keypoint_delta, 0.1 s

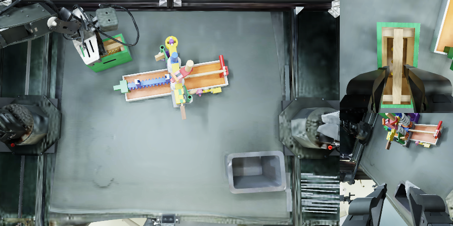R 290 383 7, -68 73 0, 66 61 43, 32. L -214 627 249, 25 97 8, 35 -1 -94, 21. Camera 717, 0 100 7, 100 0 0

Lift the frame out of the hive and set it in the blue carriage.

R500500500497498498503504502 L502500498497501504502500496
